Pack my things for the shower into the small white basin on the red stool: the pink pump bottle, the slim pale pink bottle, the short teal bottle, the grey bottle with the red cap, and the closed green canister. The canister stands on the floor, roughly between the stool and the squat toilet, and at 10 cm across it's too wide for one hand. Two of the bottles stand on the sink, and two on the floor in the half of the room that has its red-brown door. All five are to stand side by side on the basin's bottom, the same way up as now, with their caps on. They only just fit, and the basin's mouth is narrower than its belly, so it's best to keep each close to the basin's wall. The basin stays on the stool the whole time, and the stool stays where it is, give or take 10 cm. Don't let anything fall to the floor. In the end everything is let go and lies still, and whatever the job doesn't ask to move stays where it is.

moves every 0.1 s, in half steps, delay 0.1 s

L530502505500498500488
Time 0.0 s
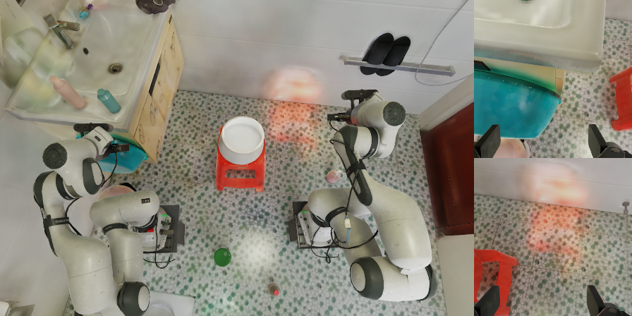C568 R612729388498587550600500504089e608684236 L377731354498588548600501503088e406716213

L558506513498498500488
L579508516498496500490
L550504512
R470502499496498500489 L546504510498498500490
R440506497490498500489 L556508510498496500490
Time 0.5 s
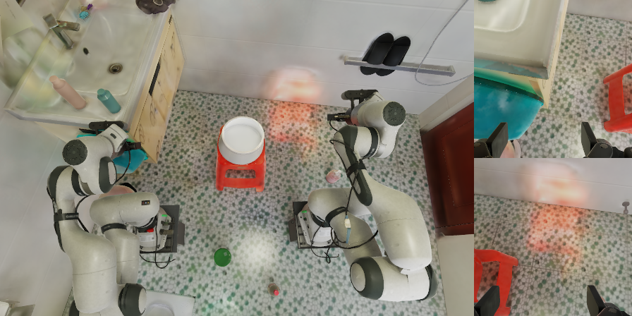C568 R611729388498587549600500504087e608684236 L389732357497588547600500505075e403716213

R420506496488498499491 L577508513498496502491
R452502500492498500500 L552504508
R456504498492498500489 L548506504498498500493
R444508494490498502489 L556510502498496498493
R422508495488496499491 L578514503498496500493
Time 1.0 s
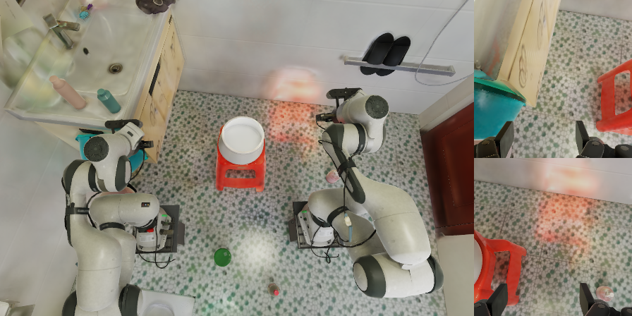C568 R595731387497591541600500507067e609680240 L405735358496589545600501508059e400713214

R452502500492498500500 L550508504
R454506496492500500493 L548510500498498500500
R444510492490498500493 L556516494e480484505
R422514489488496499495 L576522491498496500500e474480505
R452506494492498500500 L550512494
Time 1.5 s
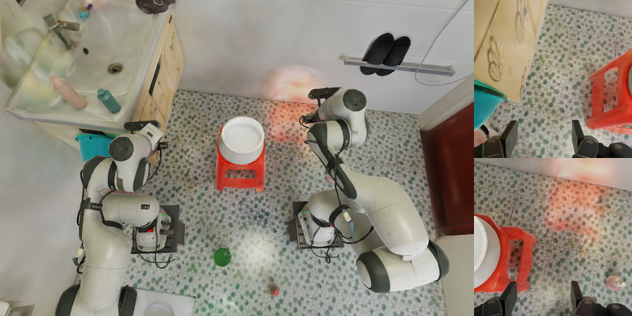C568 R580733385497594534600500509059e610675245 L420738357495590544600501510059e398710215

R456510492492500500500 L544514492
R447516486490498500500 L551518488498496500500
R425520483488496499500 L573526483
R454512492492498500500 L549516488
R460512488494500500495 L543518486498498500500
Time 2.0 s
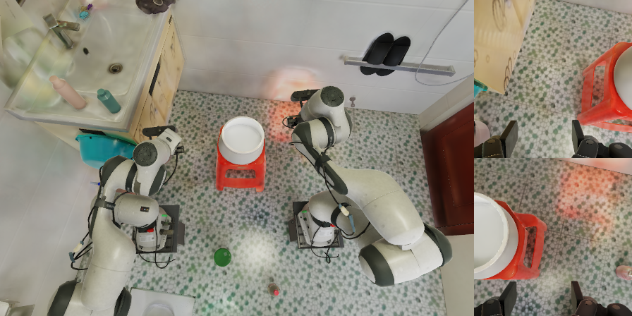C568 R567736382497596526599500511060e610670251 L433743354494590543599501512059e394707215

R449518480492498500495 L549524480
R427526475488498499500 L567532473498496500500
R454516488492500500500 L545518484
R460516488492498500500 L539522482
R453522478492498500500 L545528474498498500500
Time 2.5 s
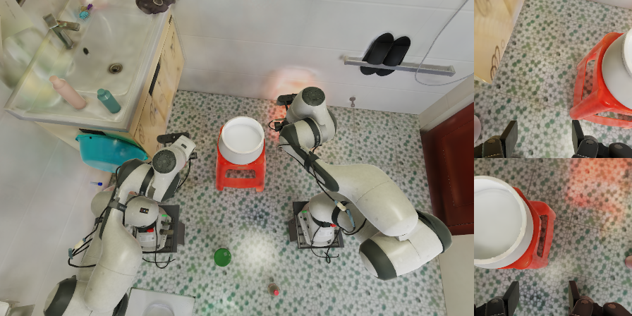C568 R555741378497598520599500513055e609666256 L444748349493591541599501514059e393706216

R433530469490498498500 L560536465
R457518484494498498500 L539522478
R463518484494498500500 L535524478500498498500
R457526476492498502500 L541532470498496498500
R439538465490498500500 L554542458
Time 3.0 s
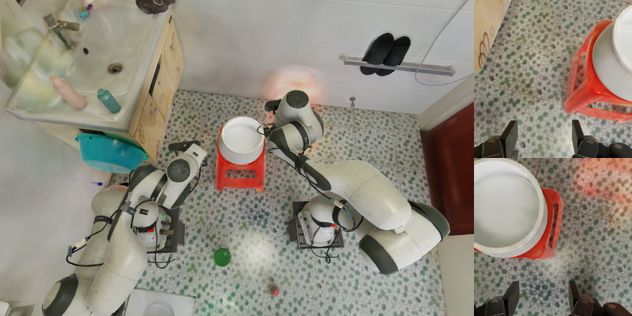C568 R543747371498599513599500515055e607664261 L455756341493591540599500516059e392706216

R459524482 L535526476
R465522482494500500500 L531524475500498500500e506508496
R459528474492498500500 L535532468498496500500e506510496
R444540461490498498500 L548544454
R461526478 L531528471
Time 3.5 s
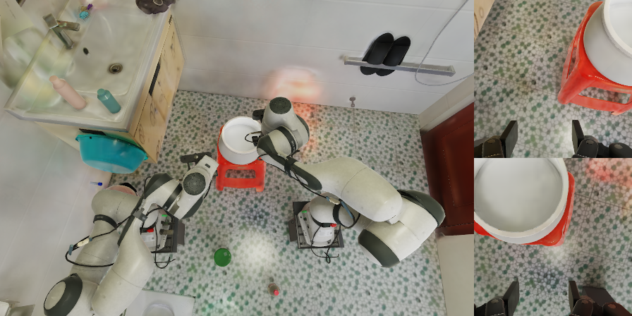C568 R531755364499600506599500517055e605661267 L465764333492591540598501518059e391706216

R469524481494498500500 L527528471
R463530472492498500500 L532534463498498498500
R448544460490498500500 L542546450
R463528476 L527530469
R471526477496498500500 L523530473498498500500
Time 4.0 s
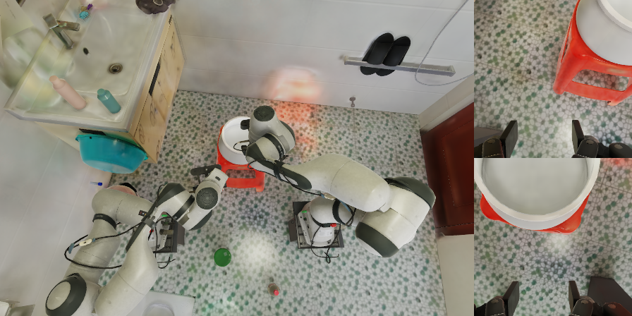C568 R522763357500600500598500518055e601658274 L472772324492592539598501518059e390708215

R465532468494498500500 L528536463
R452548458492498498500 L536548450498496500500e504514494
R467532477 L523530467e502518492
R473528479494500500500 L517532469
R469534471494498500500 L520538461
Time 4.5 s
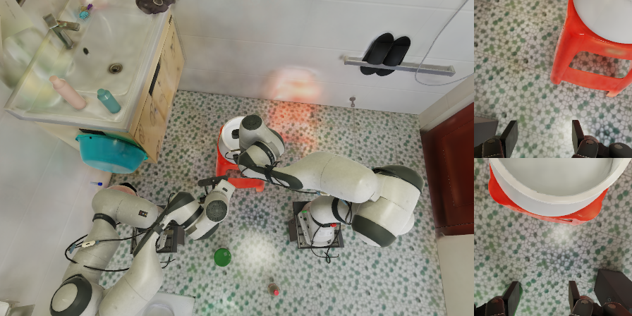C568 R515771350501600496598500520055e598657281 L478780315492592538598501521059e390709215

R458550456492498500500 L526552445498498500500
R469532473 L517532467
R475528475496500500500 L515530469
R471534467494498498500 L518538461
R462552452492498498500 L525552443500498500500
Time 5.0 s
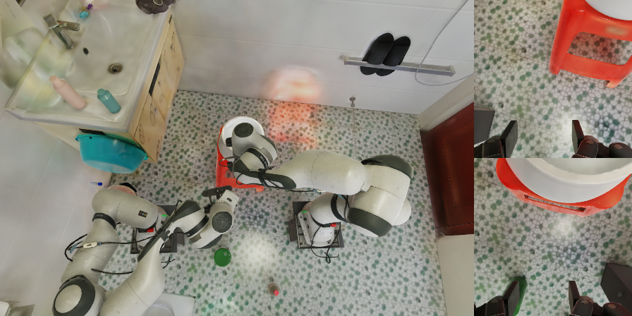C568 R507780340502599490598500522055e593656288 L483790304491593536598501521059e390711214

R475536475 L516534465
R479530479496500500500 L513530469
R475536467496498498500 L514538463498498498500
R466554452494498498500 L518554445
R477536473 L514536465
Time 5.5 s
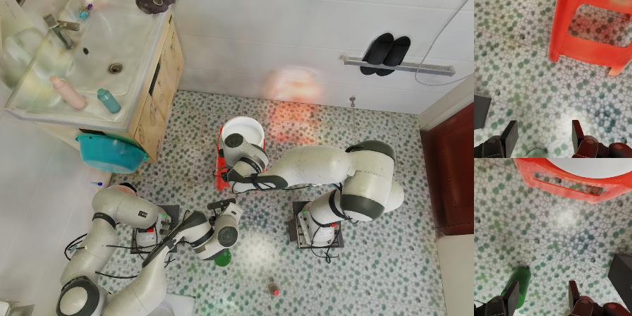C568 R500791331504599485597500523055e587657299 L487800293491593536597501523059e389713213

R481532477496500500500 L509532468500498500500
R477536467496498500500 L512540460
R468554453492498498500 L514556445498498500500
R477538473 L512536464
R479532477496500500500 L507532472
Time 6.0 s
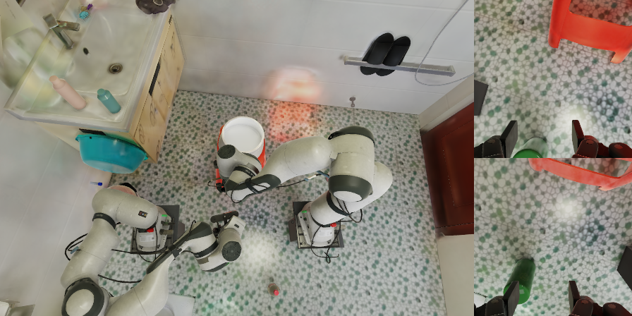C568 R494801322505598480597500524055e580660312 L489810283491593535597501524059e389716213

R479538467498498500500 L506540462498498500500
R474556449496498498500 L508558444
R481540473 L507538466
R483534481496500500500 L505534470500498498500
R483536469496498500500 L504542460
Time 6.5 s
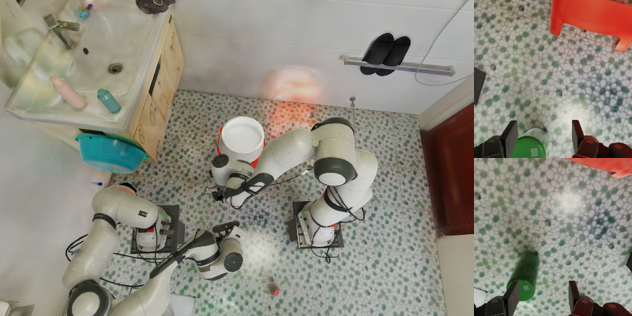C568 R490810315506597478597500525055e572665322 L490819274491594534597500525059e389720212

R476556447494498498500 L502558444500498500500
R481540471 L503538466
R485536479498500500500 L501534472
R485538469496498500500 L500542462498498500500
R482558447494498498500 L496558446
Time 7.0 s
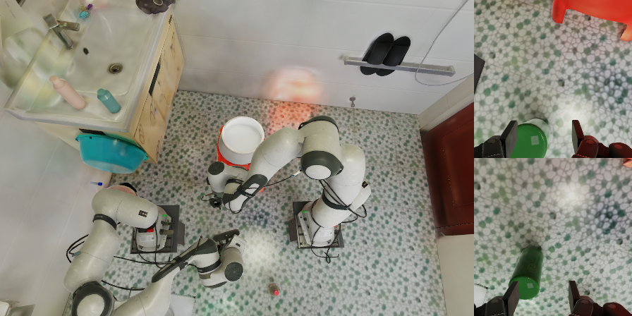C568 R486821305507596474596500527055e564672328 L490830263490594533596501526059e389724211

R483542469 L501538466
R487536479498500500500 L499534470498498498500
R487540469498498500500 L498542460
R484560449494498498500 L494558446
R485544467 L499540468
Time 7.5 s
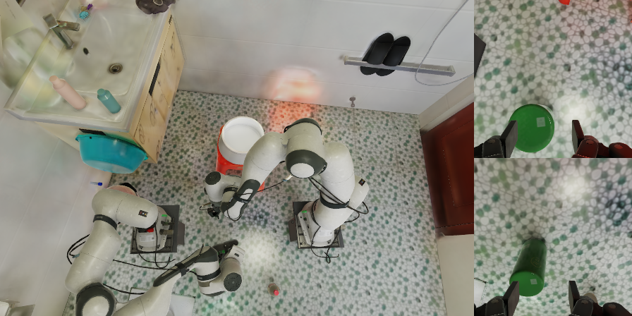C568 R483833294509595470596500528055e554681330 L489842252490594533596500527059e389728211

R487536477 L501536470500498500500
R489538471498500500500 L498542462
R488558449496498500500 L494558446498498500500
R487544467 L499540468
R489538477498500498500 L499536470
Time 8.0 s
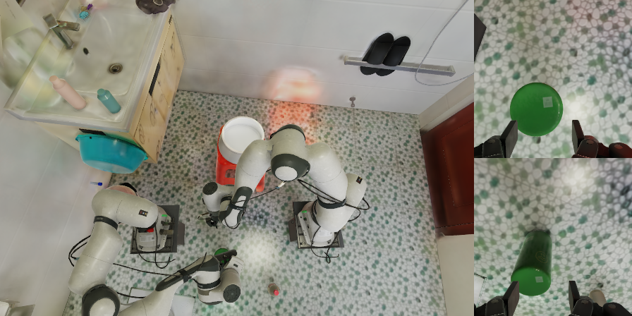C568 R480844286509594467596500529055e544691331 L488853243490594533596500528059e389733210

R489538468496500498500 L498542460498498500500e518506499
R486560449494498498500 L494558444e522512499
R487546467 L499540468
R487536475498500500500 L501534470500498500500
R489538470498500498500 L498542462
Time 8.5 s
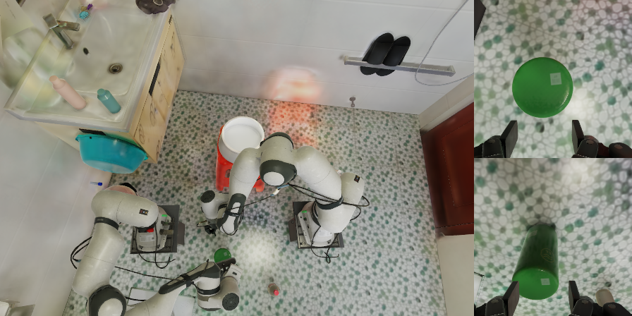C568 R478853278511593464596500529055e536702329 L487862234490594531596500529059e392736210

R490554454496498498500 L494556450
R490546466 L498542466e522508501
R489530479498500500500 L503514488e524486499
R493522486 L502498498
R493528478496500498500 L502496500
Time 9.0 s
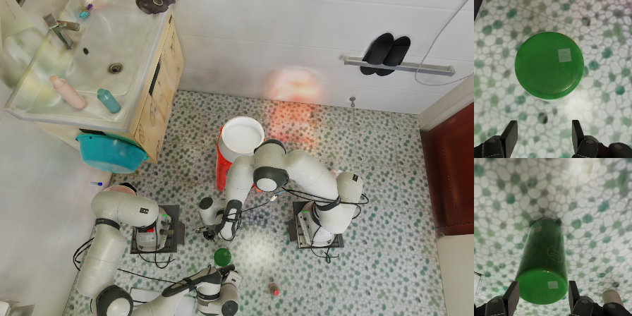C568 R476863270512592462595500530055e532710326 L487869227490595531595500530059e395739210

R493526478 L496502500
R493518486
R496514490 Le510486500
R496514490 Le514482501
R496514490498500500500
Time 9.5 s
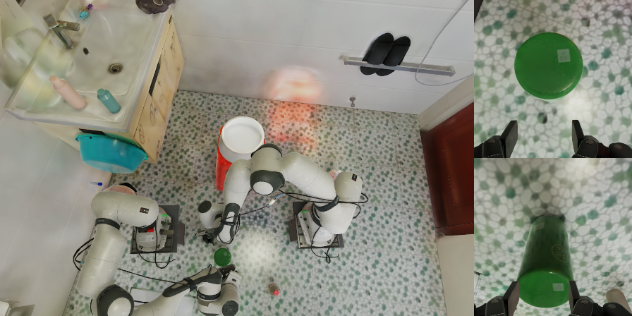C568 R475868266513591461595500530055e529715325 L486870227490594531596500530059e396737210

R496514492
R496514490
R496508492
R498504496
hold
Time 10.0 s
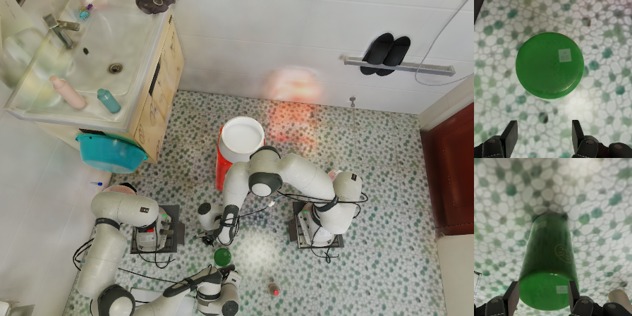C568 R475870264513591460595500531055e528718324 L486869227490594531596500530059e397736210

hold
hold
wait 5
R502528490 L497528512
R507554482 L495556524
R507576478 L495576532
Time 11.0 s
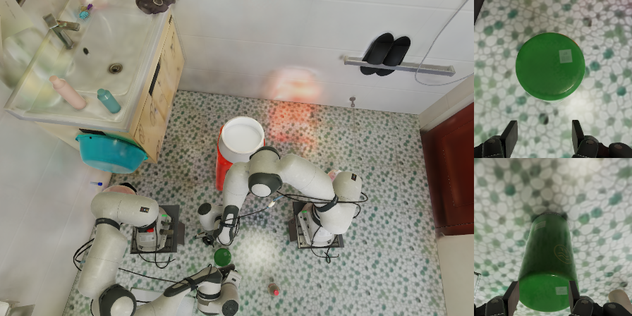C568 R476874262513590460595500530055e528721323 L485874229489594532595501530059e398737210

R500548490 L501548516
R496536498 L502538504e524512503
R496536500 L500536500e530508503
R502550496 L500550508
R500542494 L502540508
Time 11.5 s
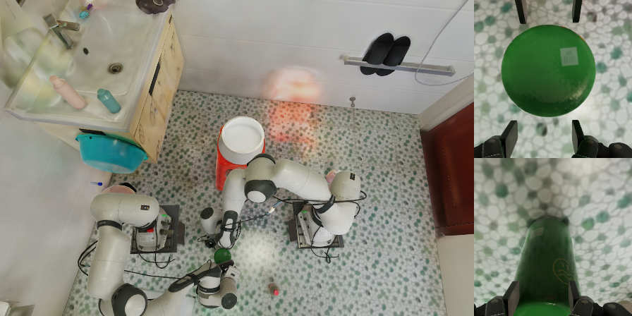C568 R477887260513591460595500530055e525731320 L485887232490594531595501530059e403743211

R498522492 L498524510
R501512488 L493516514e516496503
R503516484 L497514518e522492503
R503516488 L499512514
R504512490 L497508514
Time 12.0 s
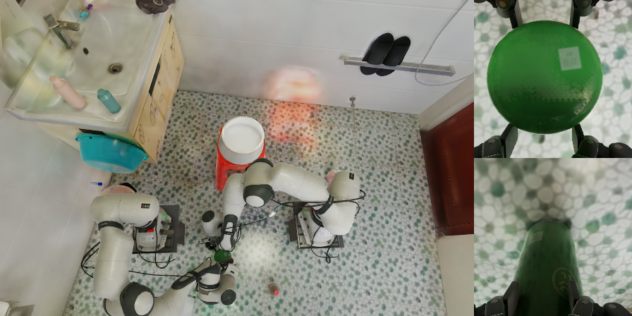C568 R477891258513591460595500530055e524736318 L485891234490595531595500530059e407744211

R507506486 L491506518
R509504480 L489506522e510492500
R509504476 L489504528e514488503
R511502474 L489504530
R511502476 L489504530
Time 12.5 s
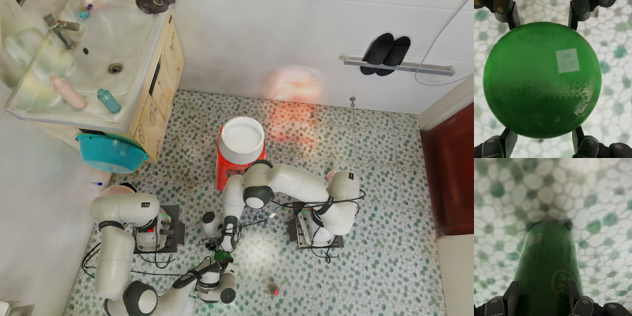C568 R477892257512591461595500530055e524735317 L485891234491595529595500530059e409741212

R511500476 L489504530
R511500478 L489504530
R511500478 L491504530
R511500478 L491504530
R511500478 L491504530
R511500478 L491504530
R511500478 L491504530
R511452478 L491454530
R511404480 L491406532
R512364491496502498500 L488368542
R514366501496504498500 L488370552506504502500
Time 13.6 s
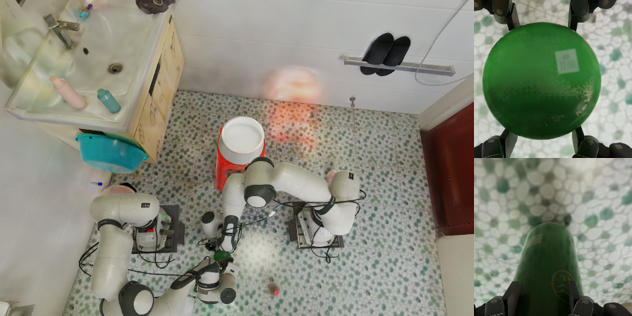C568 R476877258512591461595501530055e526724319 L484876235491595529596500530059e407732212

R517386519496508498500 L489390568506508502500
R517392525496512498500 L489394574506510502500
R515388531496512498500 L486390579504512502500
R515388533496512496500 L486390581504512500500e453430518
R515390533496512496500 L488392582504514500500e451436522
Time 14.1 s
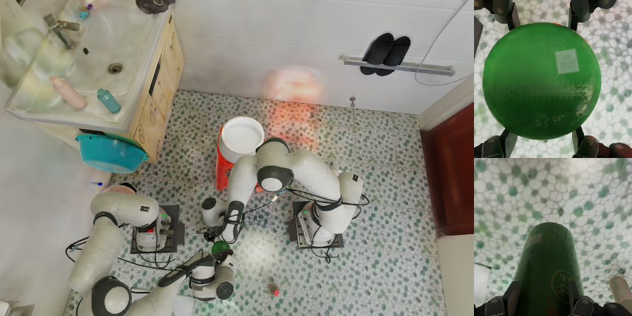C568 R478849270508591460598501521055e538698326 L483848247493595529598500520059e398709215

R513390531496514498500 L488394580506514500500
R513388529498514500500 L488392580506512502500
R513388531498512500500 L492390582504512502500
R511390530496512498500 L492390582504512500500
R509390530496512498500 L490390582504514500500
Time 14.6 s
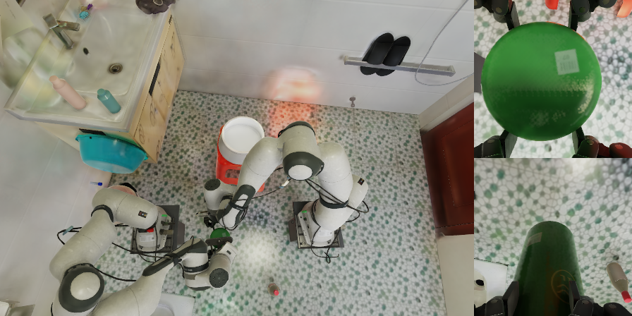C568 R480822284503591460600500508055e557677327 L482822260497595530600500508059e387693223

R507390530496512498500 L490390582506514500500
R509390528496512500500 L492388580504512500500e437478531
R509392530496514500500 L496390582504512500500
R508394534496514500500 L496392586504514500500
R512396539496514498500 L500394590504514498500
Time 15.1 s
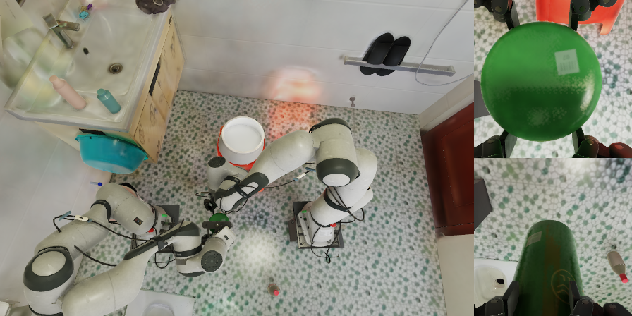C568 R481796299497591460600501496055e576663316 L481796275501595531600501496059e374685232

R512398539494514498500 L502396592504514498500
R514402545494514500500 L506400598504516498500
R516406547494516500500 L510404601504516500500
R520412553496516500500 L513410605504516500500
R520416555496516500500 L517412607504516498500e526494495
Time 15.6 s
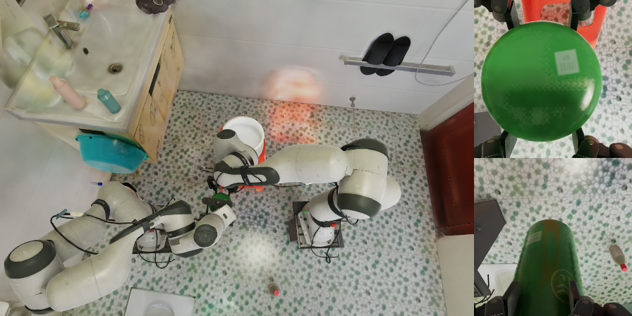C568 R487772318492592461598501481055e587657296 L483772295505595531598501481059e369683235

R523424559494516500500 L521418611504516498500e538488496
R523428561492516500500 L523422615504518498500
R522444551494514500500 L523438603504514498500
R518458537494512500500 L524452589502512498500
R517466529496510500500 L525462579502512498500
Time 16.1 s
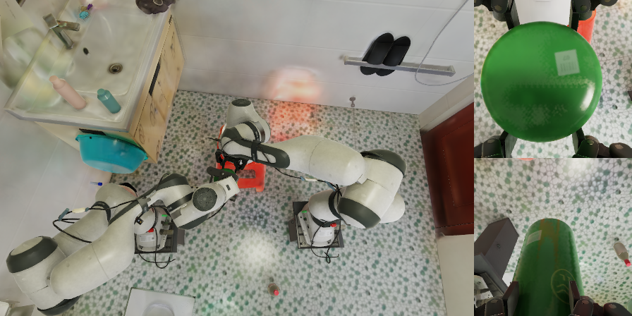C568 R494757339486591462595501468055e590656291 L487757316509595529595501468059e377678237

R509474512496506500500 L519468563504508496500
R509476516494506498500 L521470567504508496500
R511478523494508498500 L523470571504510496500
R518472539494510500500 L528462589504512496500
R509478520494506500500 L523470569502508498500
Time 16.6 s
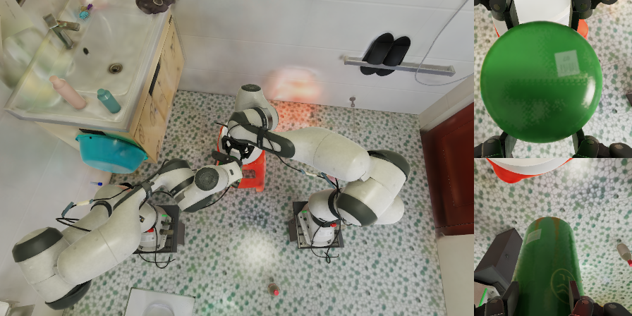C568 R500751352483591463591501460055e591656292 L491752330512595528591501459059e385671243

R509484514494506500500 L523474563504506496500
R511484523496508498500 L527474569504508496500
R520480541494512500500 L534470592504512496500
R511486525494508500500 L527476571502508496500
R507492518494506500500 L525480565504508496500
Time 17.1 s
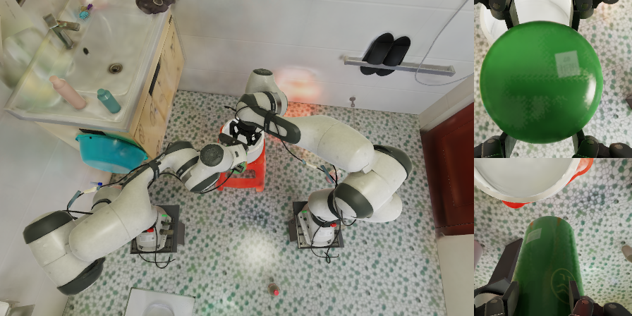C568 R507748366479591465588501452055e592656296 L496749344513596526588501453059e394664254

R511490523496508500500 L529478569506510496500
R520488541496510500500 L538476588504512496500
R511494525494506500500 L533480570502508496500
R507496520494504500500 L529484563502506494500
R511496525494508500500 L531482569506508494500
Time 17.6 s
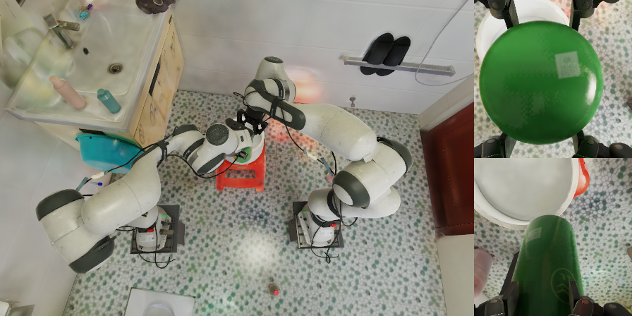C568 R513746377477591467585501447055e592656302 L500748357515595526584501447059e401659266

R520496541494510500500 L540482588504512494500
R511500525494506500500 L533486570502508496500
R507500520494506500500 L531486561502506496500
R511498523496508500500 L535484566506508496500
R518500539494510500500 L542486582504510494500
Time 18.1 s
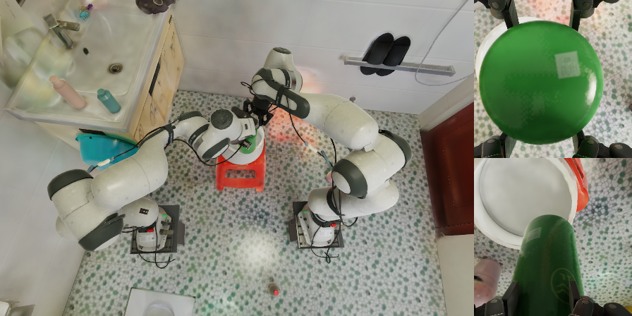C568 R520746390475592469580502439055e593656309 L506747371517595525580501440059e406657279

R509504526494506500500 L535490570502508494500
R501500514494504500500 L528488555504506494500
R500496506 L526482545506506496500
R502498506494504500500 L528484547504506496500
R498502506494504502500 L526488545502504496500
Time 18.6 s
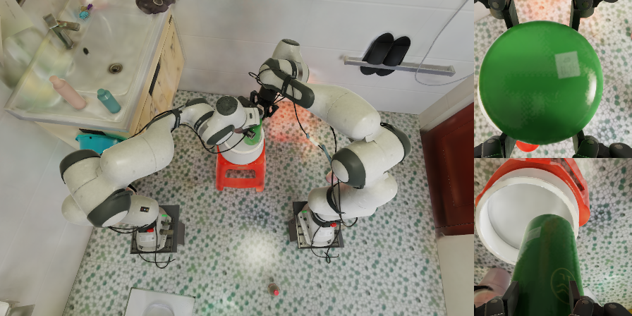C568 R526747401473592470576501435055e595657315 L511748383519595524576501435059e408656292

R492502498494502502500 L522486537502504494500
R490498492 L521484529504502494500
R488498489494500500500 L519484529504502494500
R490500492494502500500 L521486529504502494500
R490500492 L521486529502502496500
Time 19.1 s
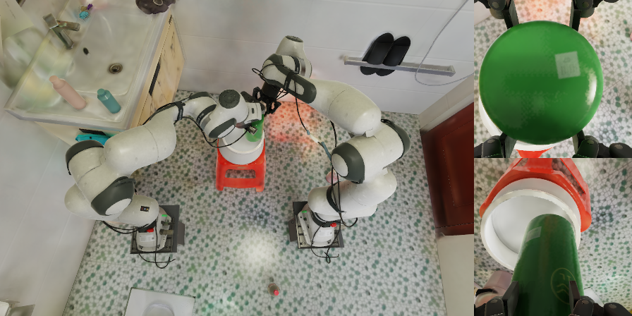C568 R528747405472591470575501434055e595658318 L513749387520595523575501434059e409657299

R490500492 L521484529504502496500
R487498487494502502500 L517484525504502496500
R485498481 L515484519504502494500
R483498477 L513484513504502494500
R481498477 L513484513502500494500
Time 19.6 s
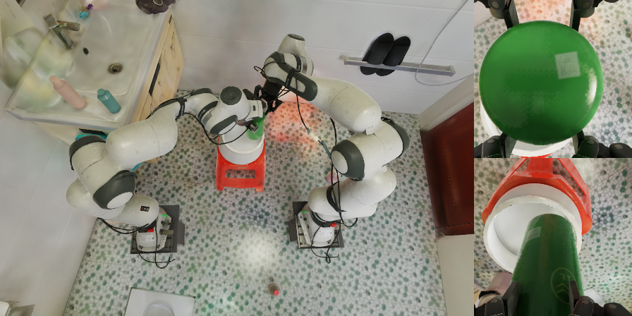C568 R529747407472591471574501433055e596658321 L514749389519595523574501433059e410657304

R481498477 L513484513502500494500
R481498477 L513484513502500494500
R481498477 L513484513504500494500
R481498477 L513484513504500494500
R481498477 L513484513504500494500
R483514479488498507500 L513494515496500500500
R483530481479498513500 L515502517488500507500
R485542483481500511500 L515516521490500506500
R485540485492500504500 L517524523
R481542475 L513534513506500494500
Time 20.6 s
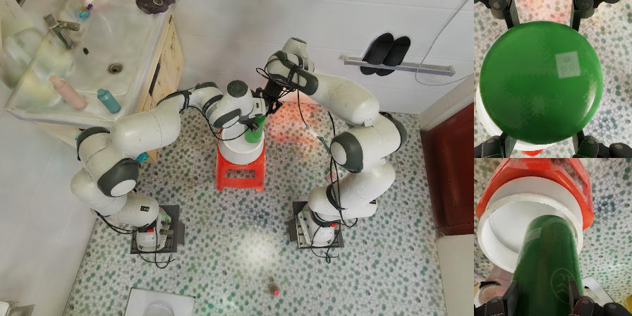C568 R530755408467587464574500432055e597660326 L514754390514598515574500433059e411659312

R479550473 L512542511506500494500
R483562477494500502500 L515552517504500494500
R483560481494498502500 L515550519504500494500
R481544479 L515534517504500494500
R481530479 L513522517504500494500
